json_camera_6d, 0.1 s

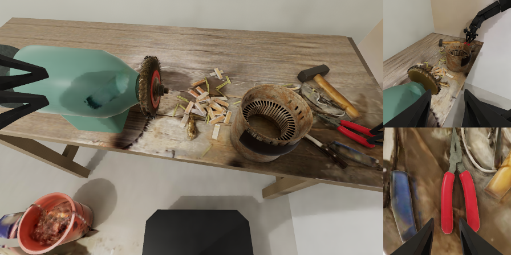R 498 24 463, -27 27 92, 63 -68 38, 33. L -192 -50 209, 89 -17 43, 37 83 -43, 45. Base. Camera 458, -1 -50 -87
{"right": {"position": [0.498, 0.024, 0.463], "rotation": [-0.728, -0.686, -0.015, 0.630, -0.677, 0.382], "gripper": 0.033}, "left": {"position": [-0.192, -0.050, 0.209], "rotation": [0.285, -0.538, -0.793, 0.366, 0.826, -0.429], "gripper": 0.045}, "base": [0.000, 0.000, 0.000]}

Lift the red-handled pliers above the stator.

{"right": {"position": [0.498, 0.036, 0.477], "rotation": [-0.727, -0.686, -0.009, 0.630, -0.673, 0.387], "gripper": 0.034}, "left": {"position": [-0.192, -0.050, 0.209], "rotation": [0.285, -0.538, -0.794, 0.366, 0.826, -0.429], "gripper": 0.045}, "base": [0.000, 0.000, 0.001]}
